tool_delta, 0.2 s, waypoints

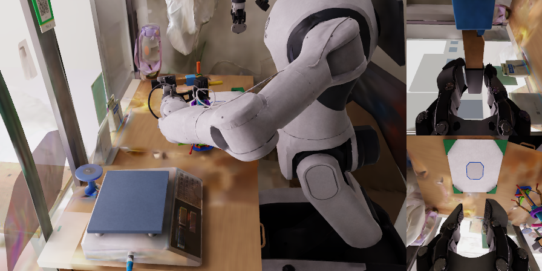R 140 468 1400, 3 100 0, 14 0 -99, 34. L -122 531 1050, -20 1 98, 3 100 0, 30. Camera 825, 0 58 82, 100 0 0

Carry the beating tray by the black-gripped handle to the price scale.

R500500500500500500499 L517486512500500500483
